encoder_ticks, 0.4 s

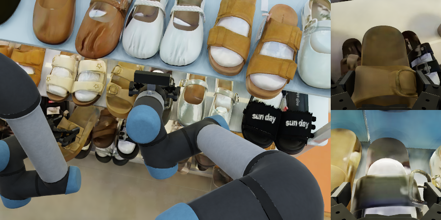R joints -146 -56 115 -190 -111 22, 527 135 423, 71 6 -70, 8 -100 0, 85. L joints -163 -34 147 -238 -118 25, 386 419 263, 63 -29 -72, -33 -94 9, 68. Camera 114 24 1300, 35 7 -93, 20 -98 0
388,1406,3354,-112,787,2294,85,191,1656,3719,-660,710,2338,68

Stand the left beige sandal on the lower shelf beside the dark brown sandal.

439,1348,3365,-45,738,2337,85,191,1656,3719,-660,710,2338,30
